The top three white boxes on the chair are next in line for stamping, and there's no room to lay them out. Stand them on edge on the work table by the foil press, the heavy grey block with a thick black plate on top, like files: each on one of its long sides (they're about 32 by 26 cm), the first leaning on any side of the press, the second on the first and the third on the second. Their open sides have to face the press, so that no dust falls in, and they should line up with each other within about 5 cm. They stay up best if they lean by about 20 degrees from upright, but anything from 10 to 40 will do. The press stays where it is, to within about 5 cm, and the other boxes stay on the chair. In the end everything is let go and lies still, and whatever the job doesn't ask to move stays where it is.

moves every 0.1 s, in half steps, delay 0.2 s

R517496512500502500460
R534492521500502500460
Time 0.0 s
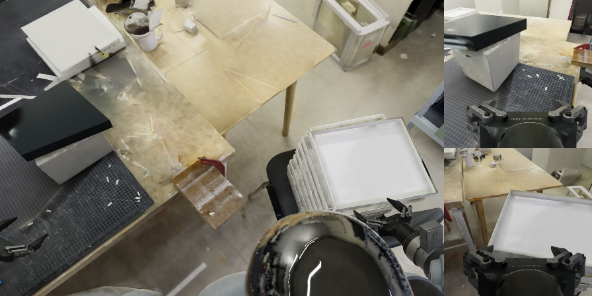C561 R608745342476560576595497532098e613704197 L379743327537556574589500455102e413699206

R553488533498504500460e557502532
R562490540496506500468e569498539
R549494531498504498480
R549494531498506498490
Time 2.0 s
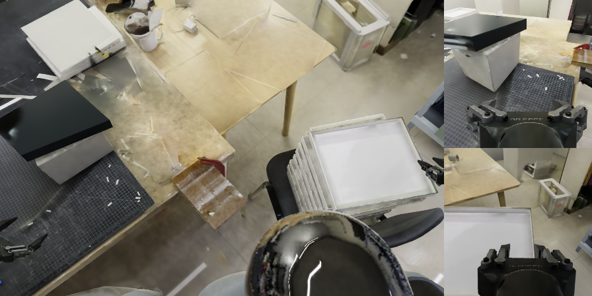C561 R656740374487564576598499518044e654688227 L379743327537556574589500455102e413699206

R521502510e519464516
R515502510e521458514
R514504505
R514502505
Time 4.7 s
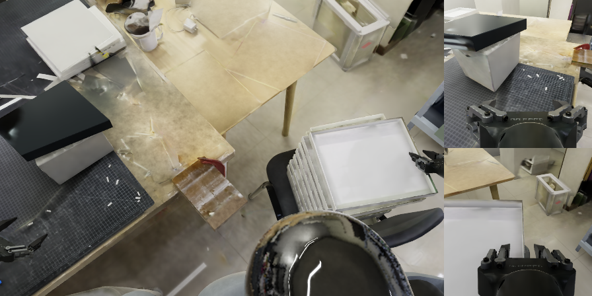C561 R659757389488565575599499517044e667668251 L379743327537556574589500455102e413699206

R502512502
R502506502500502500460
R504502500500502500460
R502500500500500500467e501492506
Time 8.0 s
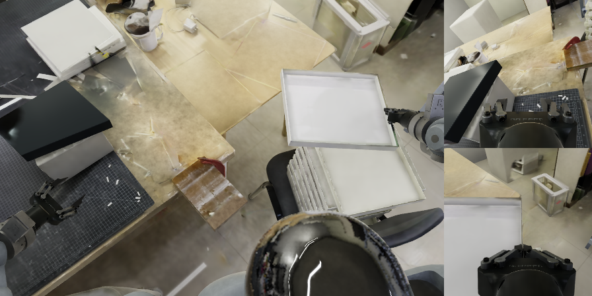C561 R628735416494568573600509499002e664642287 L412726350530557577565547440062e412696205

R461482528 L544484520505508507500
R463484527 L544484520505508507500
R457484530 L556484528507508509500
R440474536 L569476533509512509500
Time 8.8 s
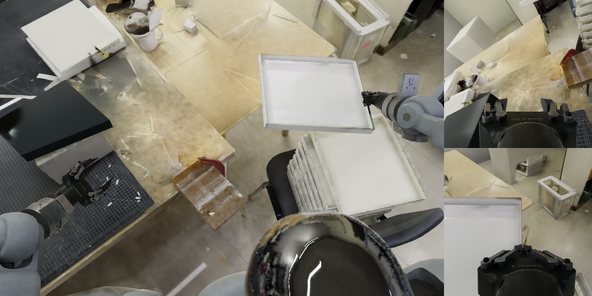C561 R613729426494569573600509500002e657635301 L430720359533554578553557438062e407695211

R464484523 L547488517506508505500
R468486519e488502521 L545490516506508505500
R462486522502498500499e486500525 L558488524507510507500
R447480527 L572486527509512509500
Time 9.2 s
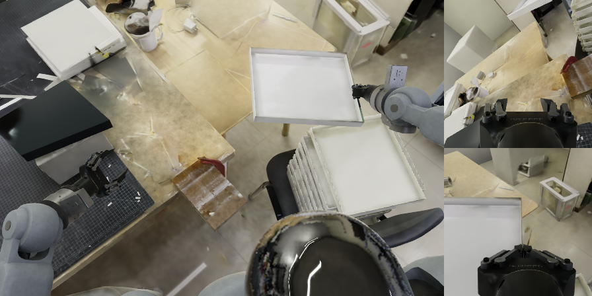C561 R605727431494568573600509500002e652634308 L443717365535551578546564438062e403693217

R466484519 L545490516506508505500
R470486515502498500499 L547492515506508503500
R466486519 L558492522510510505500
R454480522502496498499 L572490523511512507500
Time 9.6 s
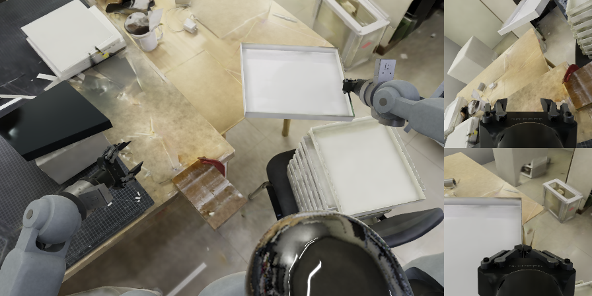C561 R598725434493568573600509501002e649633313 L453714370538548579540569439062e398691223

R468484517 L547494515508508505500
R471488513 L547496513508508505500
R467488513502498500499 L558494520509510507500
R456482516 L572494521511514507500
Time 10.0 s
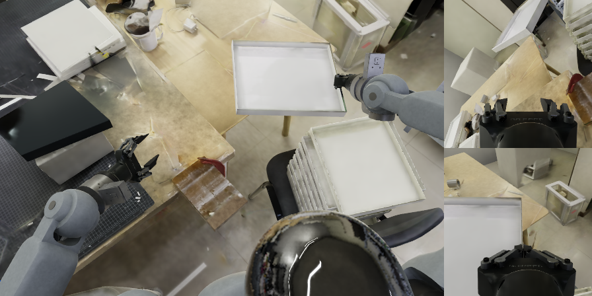C561 R593723437494568573600507502002e646631316 L463713373541544580534574442062e394688230

R473486511 L545496512508508505500
R475488512502496498499 L545500510508508505500
R471488511 L561496518512512505500
R463486512502496498499 L571500519513516507500
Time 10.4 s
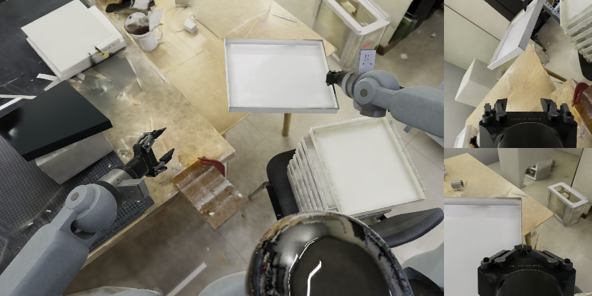C561 R586721439493567574600506504002e642630320 L476711377546540580526580446062e389682241

R475488510 L541502512508508505500
R477490508502496500499 L543504510510508503500
R473488507 L561500516516512506500
R467486507502496498499 L573504517516516504500
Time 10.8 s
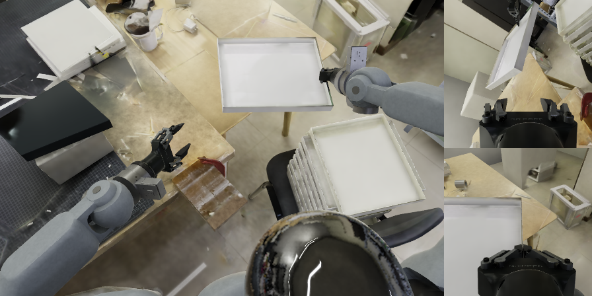C561 R581720440492567574600505506002e640629322 L487711380550534579518586451062e389683251

R477490506 L543500512510510501500
R478490502502494500499e498504504 L541504512512510503500
R474490501504494498499e498504504 L559502518522514506500
R474490499504494498499 L557508514518514504500
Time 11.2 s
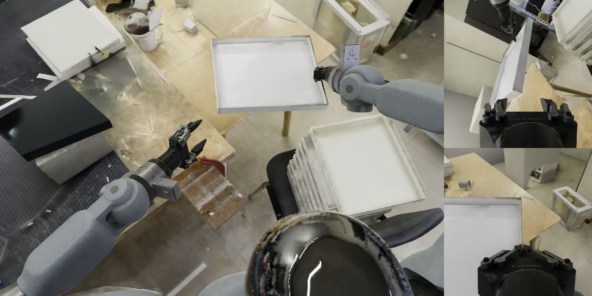C561 R577718441491566574600503509002e638629323 L498711383557527578511591461062e394695256

R472492497502494498499 L549508513518512504500
R474492499 L545506514520512504500
R476490500502494498499 L541510510518512502500
R484492500 L519506508510506501500
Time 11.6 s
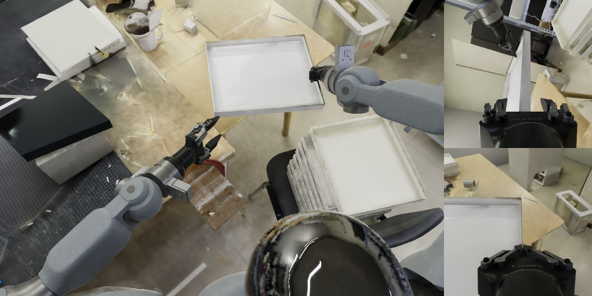C561 R573718441491566575599501511002e637629324 L508712385563519576505596472062e398703260

R486492501 L515508508510506503500
R486494501 L519502508516508504500
R486492501 L520508506514508501500
R488492501502496500499 L516506506510508501500
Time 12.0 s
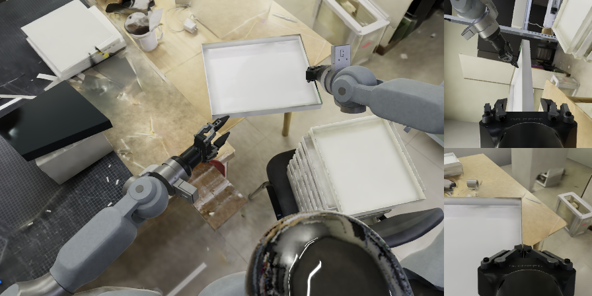C561 R571717440490565575599500513002e636629325 L514712386567511573502599483062e401707262

R488492501 L512506505508504501500
R490494499 L509502507510504501500
R492494499 L512504503512508501500
R490494501 L507504507514508501500
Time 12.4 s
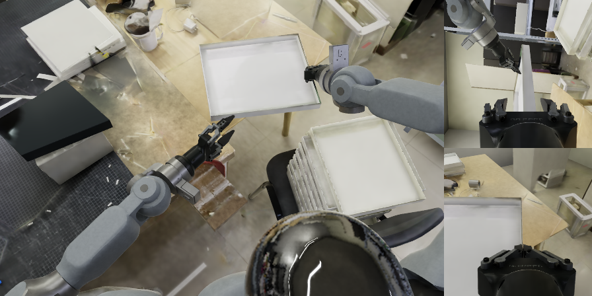C561 R570717440489565575599500514002e636629325 L516712387570507571501599489062e403709263

R490492501 L507506507514506501500
R490492501 L505506507512504501500
R494492501 L504504504
R494492501
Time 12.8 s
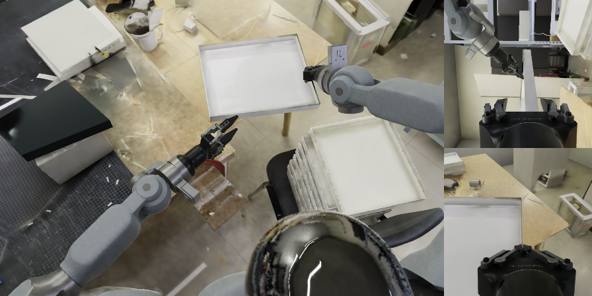C561 R569717440489565575599500514002e636628325 L518712388573500568500600500062e404711264

R494494501
R494494501
R494494501
R496496502
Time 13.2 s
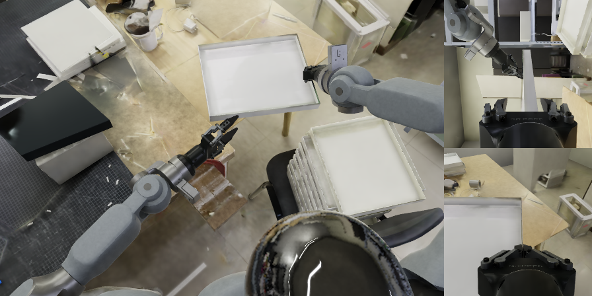C561 R569717440489565575599500515002e635628325 L518713388573500568500600500062e405711264

hold
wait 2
L520506520500500502494
L541512536498502504494
L542510538
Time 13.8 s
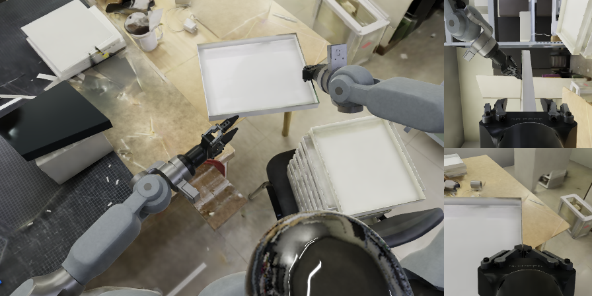C561 R568716440489565575599500515002e635628325 L519713390573501568499600500061e406713266

L531508535
L525506529
L520504522
L516502518
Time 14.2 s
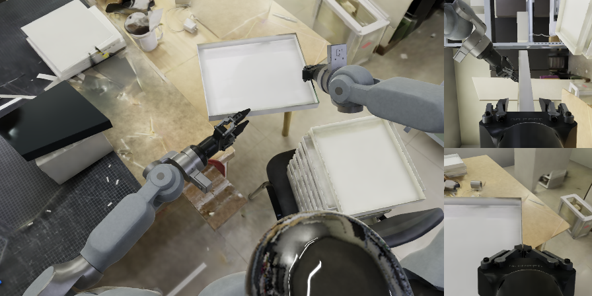C561 R568716440488565575599500515002e635628325 L528715397574502567498600499057e413718273

L513502515
L511502513
L509502511
L509502509
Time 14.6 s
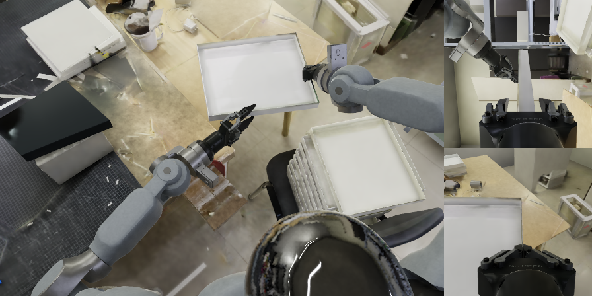C561 R568716440489565575599500515002e635628325 L530715400574502567498600499057e417720276

L507500509
L507502509
L505502507
L502502504500500500460
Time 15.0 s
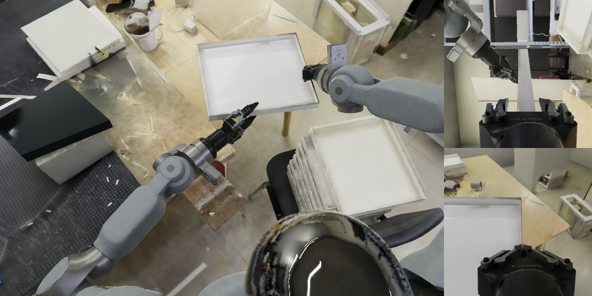C561 R568716440489565575599500515002e635628325 L532715401574502567498600499057e418721278

L500500502500500500460
L500500500500500500460
L500500500500500500473
L500500500500500500473
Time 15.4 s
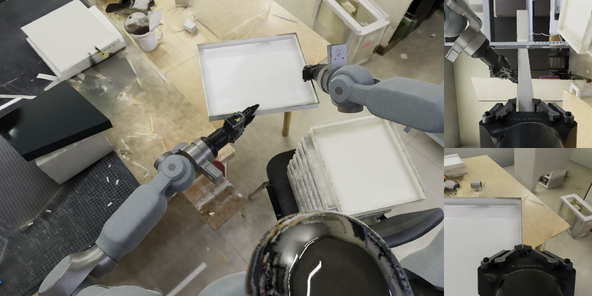C561 R569716440489565575599500515002e635628325 L533715402574502567498600499028e419722278

L500500500500500500473
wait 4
R500500500500498498540
R500500500500498498540
R502502498500500500534
R502502498500500500515
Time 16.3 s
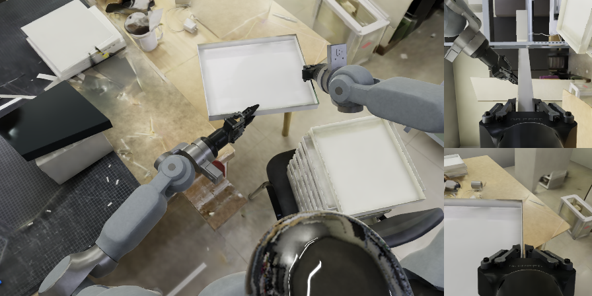C561 R568716441488565575599500516033e635628325 L533716402574502567498600499028e419722278

R502502498
R502504498
hold
hold
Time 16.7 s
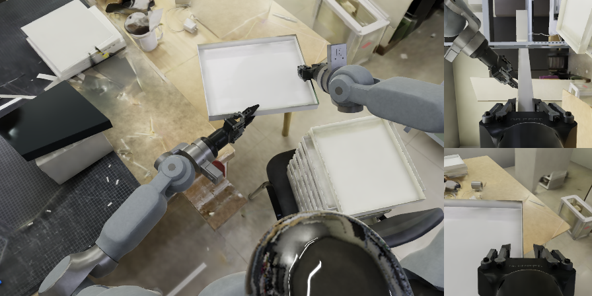C561 R568716441488565575599500516042e636627325 L533716402574502567498600499028e419722278

R500470498
R500440500
R498442504
R525466494505502511500
R554484479506502521500
R550490485505504515500
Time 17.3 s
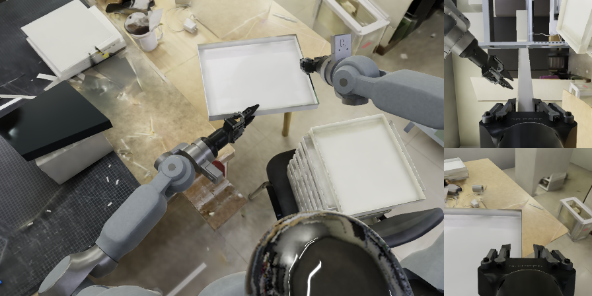C561 R571707439485563576599504516042e640626320 L533715402574502567498600499028e419722278

R543502476505502513500 L498498500501500494490
R543506466506500517500 L496496500499500488490
R545514472503504512500 L496504502499500492490
R535516467503502510500 L492504501499500486490
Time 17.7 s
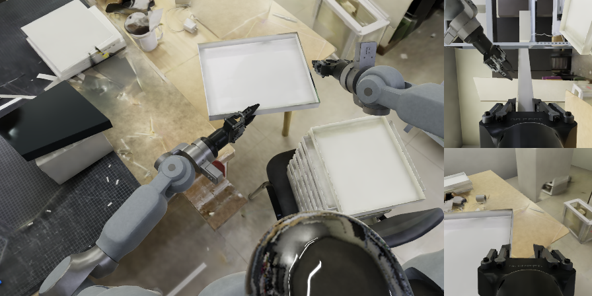C561 R581707434480558579598514514042e650631310 L533714401574498567503600499028e420723277

R536518457505500511500 L488498501498500476490
R536522465501502508500 L488508501496498483490
R524522462501500506500 L478502502496498480490
R525522452503500506500 L470486499497500468490
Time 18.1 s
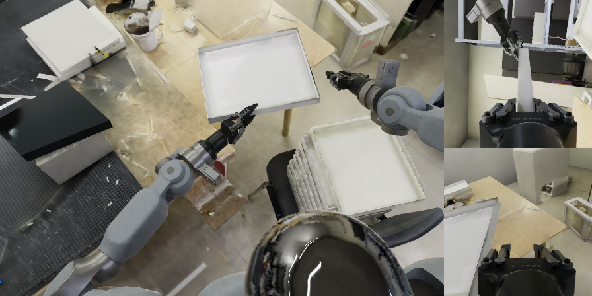C561 R588711427477555581597520515042e658637300 L531713401574488567517599499028e421725274

R522526462 L476500500496500480490
R512524461 L466498499494498479490
R513526449502500504500e525536448 L452482495493500467490
R518536439e526542438 L438482496490500463490
